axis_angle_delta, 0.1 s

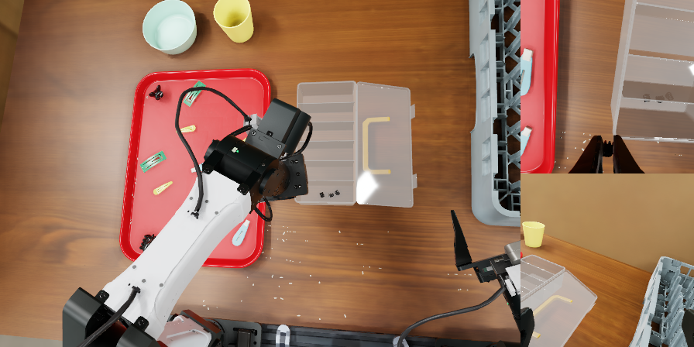R 237 -194 206, 94 34 -2, 34 -92 22, 94. L 282 109 118, 11 -6 -99, 15 -99 8, 9. Camera 149 3 869, 19 19 -96, 5 -98 -18

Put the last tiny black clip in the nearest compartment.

right position: 0.0 0.0 0.0; rotation: 0.91 -0.11 -0.41 0.1
left position: -0.2 -2.1 -0.7; rotation: 0.09 -0.02 -1.00 5.4; gripper: 0.6
